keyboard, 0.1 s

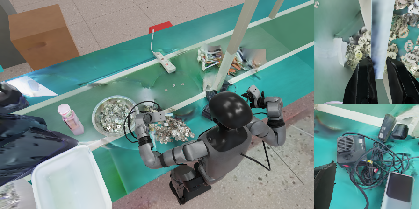R 444 856 582, -62 60 50, 65 4 76, 80. L -19 939 529, 32 77 55, 13 54 -83, 13. Camera 1050, 0 84 54, 100 0 0

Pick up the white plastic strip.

L> x13
